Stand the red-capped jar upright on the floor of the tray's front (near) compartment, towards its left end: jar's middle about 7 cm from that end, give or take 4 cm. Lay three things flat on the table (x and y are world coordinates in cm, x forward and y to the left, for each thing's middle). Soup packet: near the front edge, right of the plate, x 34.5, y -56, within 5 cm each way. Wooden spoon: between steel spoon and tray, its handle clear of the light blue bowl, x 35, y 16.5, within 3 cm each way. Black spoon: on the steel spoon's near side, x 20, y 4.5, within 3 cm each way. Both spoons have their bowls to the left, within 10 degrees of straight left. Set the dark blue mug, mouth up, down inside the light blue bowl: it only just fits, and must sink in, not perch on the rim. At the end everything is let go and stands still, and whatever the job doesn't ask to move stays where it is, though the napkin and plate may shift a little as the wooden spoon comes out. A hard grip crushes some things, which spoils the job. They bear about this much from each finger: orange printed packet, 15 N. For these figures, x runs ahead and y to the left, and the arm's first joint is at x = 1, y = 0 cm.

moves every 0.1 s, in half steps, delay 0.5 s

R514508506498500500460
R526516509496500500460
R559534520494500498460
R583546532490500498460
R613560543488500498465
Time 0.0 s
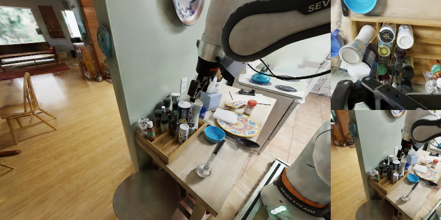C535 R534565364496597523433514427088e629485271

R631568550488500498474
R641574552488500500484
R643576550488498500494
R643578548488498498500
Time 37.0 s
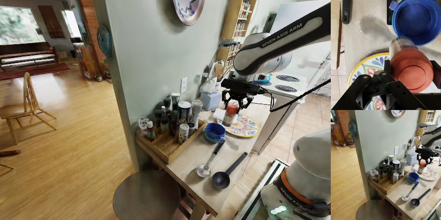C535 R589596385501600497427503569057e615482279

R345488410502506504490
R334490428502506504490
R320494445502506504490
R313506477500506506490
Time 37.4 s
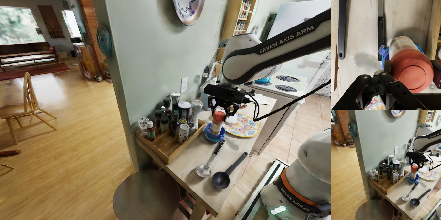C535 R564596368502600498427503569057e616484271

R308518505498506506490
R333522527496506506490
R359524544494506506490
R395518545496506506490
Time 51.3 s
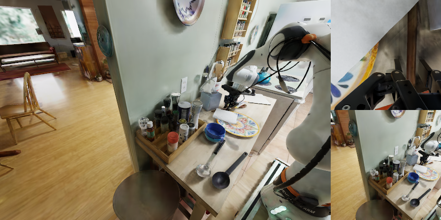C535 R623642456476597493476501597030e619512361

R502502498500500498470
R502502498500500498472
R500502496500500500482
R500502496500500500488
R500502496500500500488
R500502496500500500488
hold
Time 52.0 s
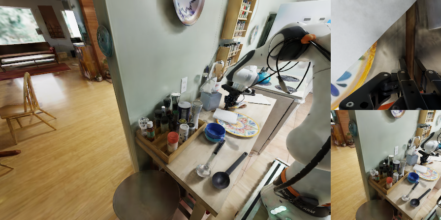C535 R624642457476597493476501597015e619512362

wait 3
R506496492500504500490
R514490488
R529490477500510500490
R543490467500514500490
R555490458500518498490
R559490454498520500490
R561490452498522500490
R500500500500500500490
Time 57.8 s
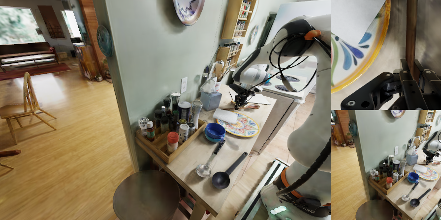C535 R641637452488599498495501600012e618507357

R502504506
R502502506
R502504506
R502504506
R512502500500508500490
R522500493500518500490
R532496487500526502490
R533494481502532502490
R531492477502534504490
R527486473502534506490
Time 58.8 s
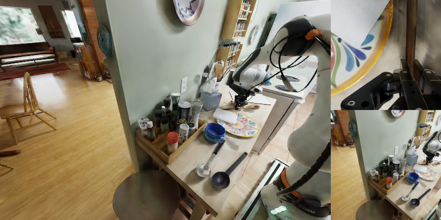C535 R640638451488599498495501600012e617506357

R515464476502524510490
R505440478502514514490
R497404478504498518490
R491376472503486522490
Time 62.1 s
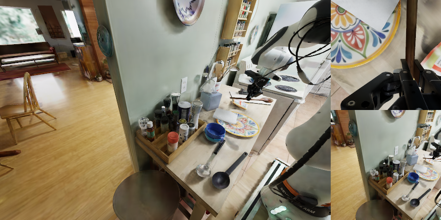C535 R649612444475597499497501600012e622495344

R468492417502390496490
R468492417502388496490
R466494415502388496490
R462492415502388496490
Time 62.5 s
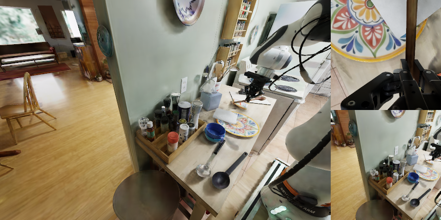C535 R644611437476597489456500590012e621494342

R458492415502388496490
R458492415504388496490
R456494417506386496490
R454496419508386496490
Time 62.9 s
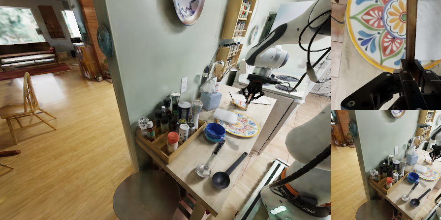C535 R638610426486597479415499553012e619490336

R448496417508386498490
R444494416508386498490
R438494414508386498490
R434494414510386500490
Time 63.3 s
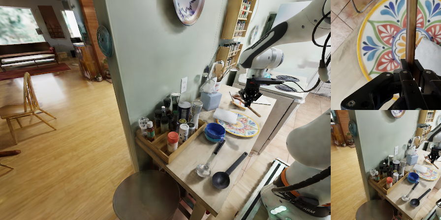C535 R631609414499596473400498498012e615486327

R421494408510386500490
R413494404510384502490
R397494399510384502490
R385494395512386502490
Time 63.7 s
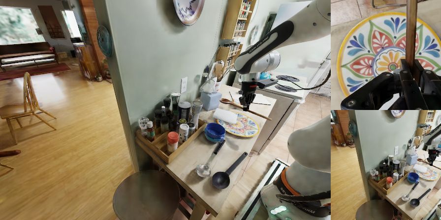C535 R622608402513596476417497444012e612482314

R373496393512392502490
R367498396512398504490
R361500402510410504490
R355504406508422506490
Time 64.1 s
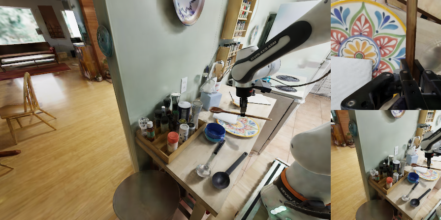C535 R611608390521596484454496412012e611480300

R348508412508436508490
R342510418506446508490
R338514422504458508490
R332518425502466508490
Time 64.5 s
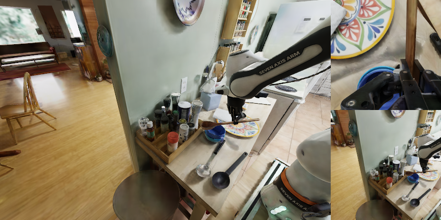C535 R590608371526597500512496401012e616482280

R330530431500474506490
R328544435498478506490
R359580454496486506490
R389610469496492504490
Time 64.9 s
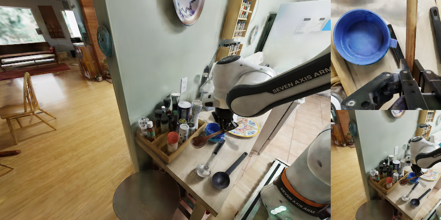C535 R569608357524596510544498410012e621483274

R428630488496498504490
R450638501
R462620505494502504490
R464600503494502504490
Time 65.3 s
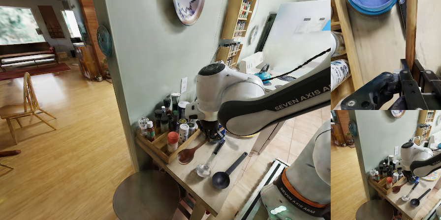C535 R549612346521596516558501418012e617482280

R464572501496500506490
R464552501498500506490
R466532501500500506490
R470518501500500506490
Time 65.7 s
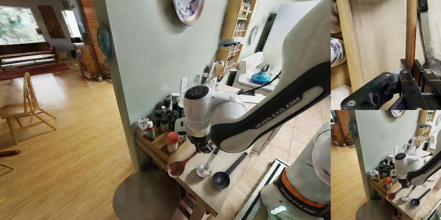C535 R542628343521596517560501420012e603481294

R472512501500500508490
R476508501502500508490
R476508501502500508490
R478508501502500506490
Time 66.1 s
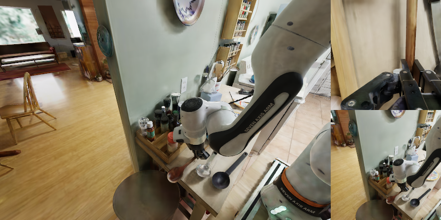C535 R541638343522596514560498420012e594483306

R482508500
R486506500
R492504500
hold
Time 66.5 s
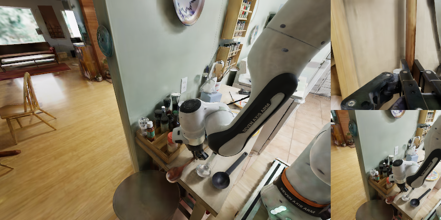C535 R540639343522597514559499420012e593483309

hold
hold
hold
hold
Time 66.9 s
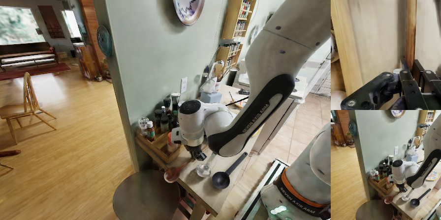C535 R538640343520597515559500419012e592484310

R502498498500500500520
R502498498500500500520
R502498498500500500519
R502498500500500500511
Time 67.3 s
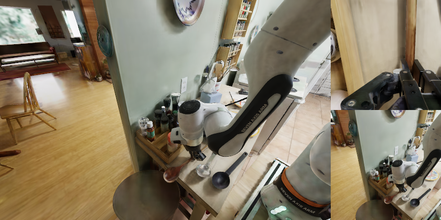C535 R537640343519597515559501419012e592484310

hold
hold
hold
hold
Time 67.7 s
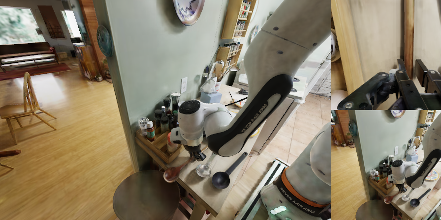C535 R537640343519597515559501419026e592484310

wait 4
R502478498
R502460498
R508422498
R514390498
R548374517500506502500
R579368536498514508500
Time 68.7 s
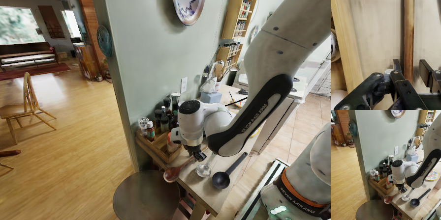C535 R537640343519597515559501419032e592484310

R618382565494526514500
R642400580492534516500
R652422588492542518500
R653438594492548516500
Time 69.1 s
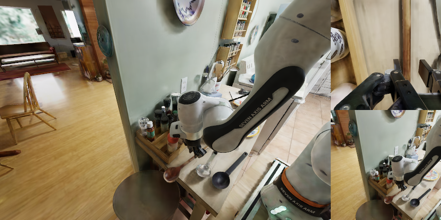C535 R536631344519597512557499418032e598482302

R651458600494556514500
R645470604494562510500
R643484610496566508500
R641490616496570506500
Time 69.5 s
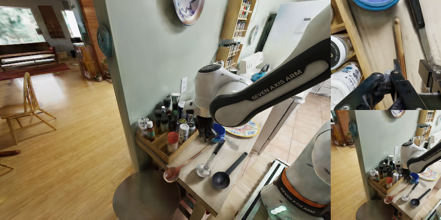C535 R550614354513599507544501410032e614481286

R637492626496574504500
R636496634496576502500
R634504642496574500500
R632510648496572500500
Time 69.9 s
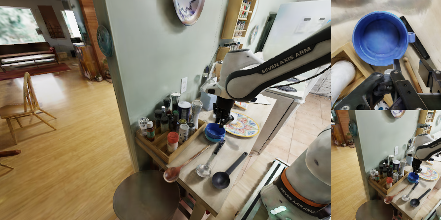C535 R572607370506600503515502401032e620482280

R628516655498566502500
R624520661498562504500
R619526667500556506500
R615530671500550506500
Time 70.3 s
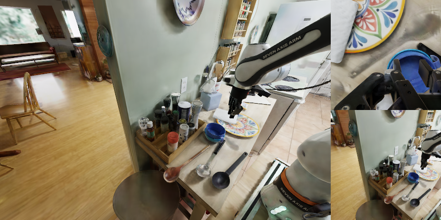C535 R590604384501600502482502402032e618481283

R609534677502542506500
R605540681504534506500
R601544685506526508500
R599548687506518508500
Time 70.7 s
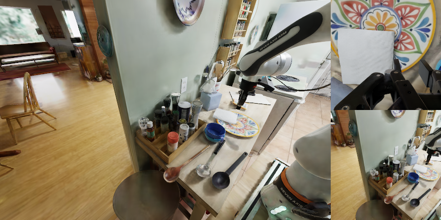C535 R610603404499600502450501414032e616480298

R599552689508514510500
R597554689508512510500
R591554684506510510500
R585552676506508512500
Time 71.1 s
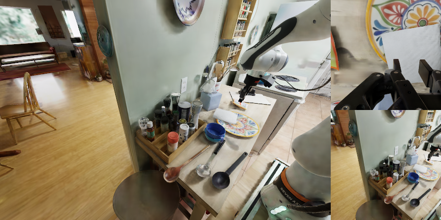C535 R625604426494600506430501429032e614483318

R568548650504506510500
R555544627502504510500
R537540593500502508500
R524532569500500508500
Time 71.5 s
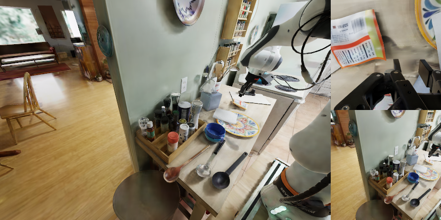C535 R641608454491598515422502438032e616493341

R513528544500500508500
R507522528498498506500
R502520516498498506500
R500520510496498506500
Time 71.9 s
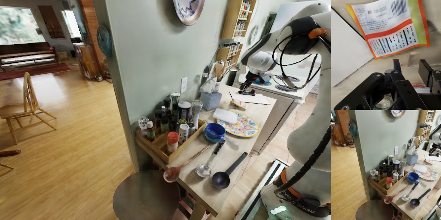C535 R651611472489598519419503442032e620504355

R500520508496498506500
R502522506496498506500
R504520508
R504516506
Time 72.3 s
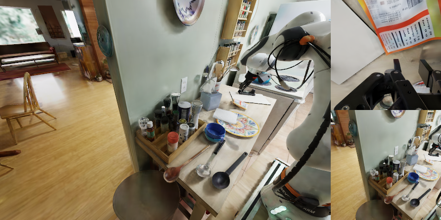C535 R654613479489597521418503443032e622510360

R502508504
hold
R496496500
R496494498
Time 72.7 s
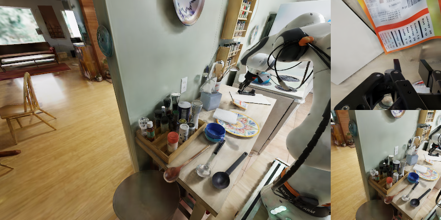C535 R653614480487597520418501442032e622511361

R498496496
R500498496
R500498496
R500498496
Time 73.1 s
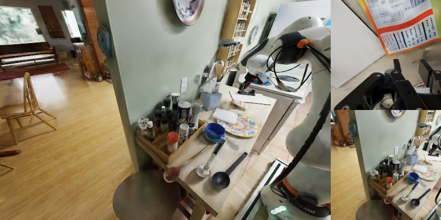C535 R654616481486597519418499442032e624514362

R500498496
R500498496
R500498496
R492506496504490502520
R486514498506480504520
R470534503512458512517
R460552507518442518508
R456572511519436522500
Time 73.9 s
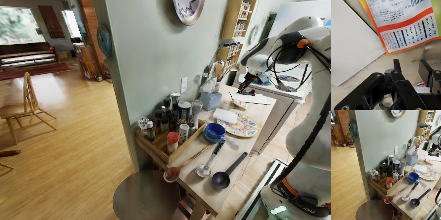C535 R654616481486597519419500442032e624514362

R454586515517436522500
R463584523512456516500
R469576531508474510500
R475570533506488504500
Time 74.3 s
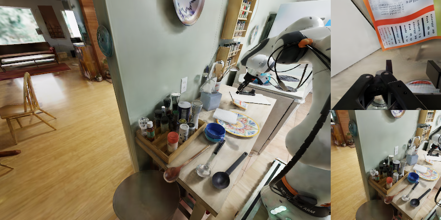C535 R650617481480596521428500431052e625515362

R477564533504496502500
R487554528
R497546524
R510532514
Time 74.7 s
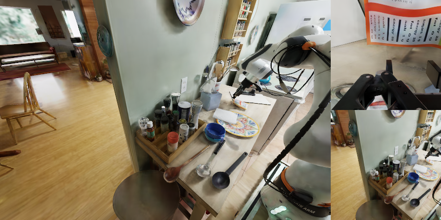C535 R644628481465592519450499413052e631520365

R520518503
R530510493
R538506483
R543506471
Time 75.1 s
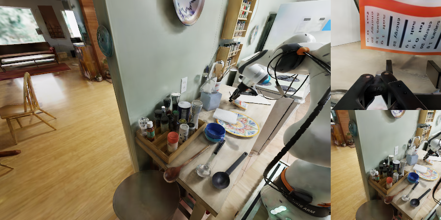C535 R640636482462591517454498411052e632526368

R545504459
R547502449
R546498443
R546498439
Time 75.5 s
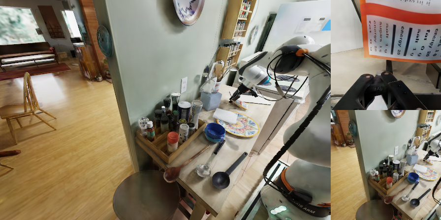C535 R642638482461591518454498411052e633527368

R548498437
R548500437
R548502435
R548502435
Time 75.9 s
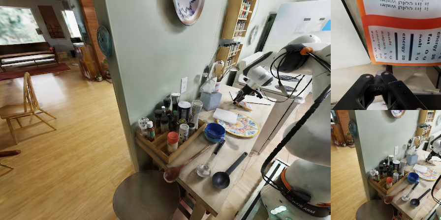C535 R649638477461590519454499411052e636525366

R548502435
R541500445
R533500453
R509490474
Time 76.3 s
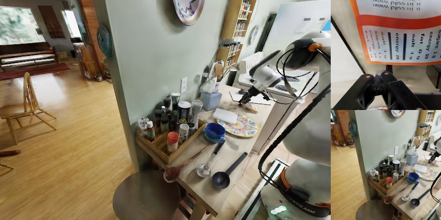C535 R656638470461590519454498411052e639521363

R490482488
R484448494493502480500
R486416496485502466500
R500382488474502445500
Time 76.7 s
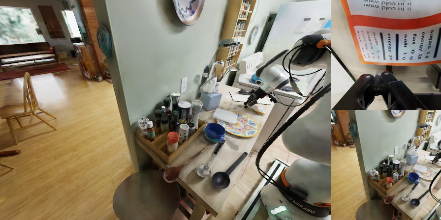C535 R663638462461590519454498411052e641518360

R509356480466504433500
R513368474468506437500
R517388476475506447500
R523428479481506461500
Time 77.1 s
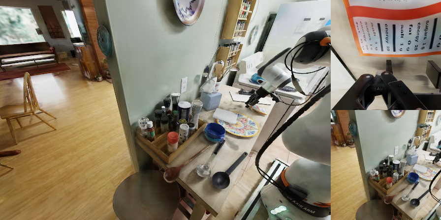C535 R664634461463591518455499411052e639514358

R528460485485506472500
R526484491492506482500
R520496497496506486500
R516500500498506490500
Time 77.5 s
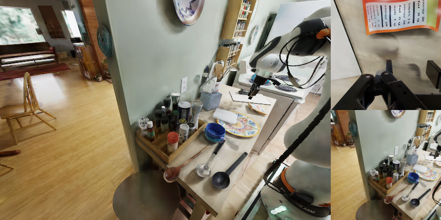C535 R664617461488599506456500410052e629507355

R512500502498506492500
R510500502498504492500
R508500502498504492500
R506500504498504494500
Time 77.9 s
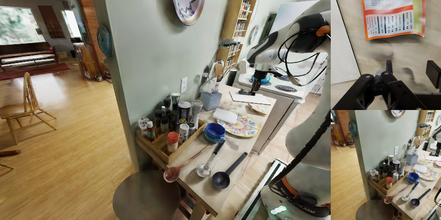C535 R665607458502600498456499410052e624503353

R504502504
R504502504
R504502504
R504502504
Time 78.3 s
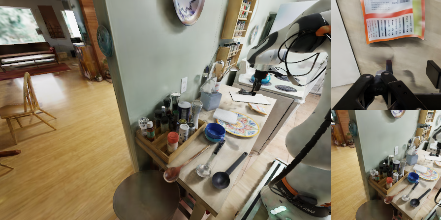C535 R666607458504600498455500411052e624503353

hold
hold
hold
hold
